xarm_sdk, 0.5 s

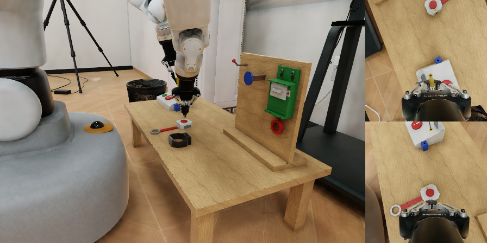R 484 -20 275, 14 40 -90, 94 -34 -1, 0. L 559 225 338, 25 -2 -97, -92 32 -24, 13. Camera 162 -740 559, 37 85 -36, 92 -40 0
right.set_servo_cartesian([483.6, -20.0, 275.3, -179.7, -25.4, 69.8])
right.set_gripper_position(0)
left.set_servo_cartesian([559.4, 225.1, 338.3, -165.9, 3.2, -108.4])
left.set_gripper_position(111)

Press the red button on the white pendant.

right.set_servo_cartesian([483.6, -20.0, 275.3, -179.8, -25.4, 69.9])
left.set_servo_cartesian([562.0, 225.2, 328.3, -166.0, 3.2, -108.4])
left.set_gripper_position(0)
